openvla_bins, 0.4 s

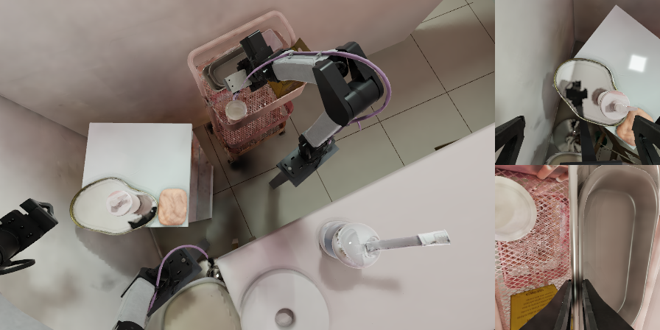R -15 -311 873, -39 -19 90, -47 -80 -37, 8. L -461 120 519, -30 -19 93, 78 -61 13, 89. Camera 969, 3 -18 -98

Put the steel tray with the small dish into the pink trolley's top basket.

130 118 131 126 129 131 0 128 128 128 128 128 128 255
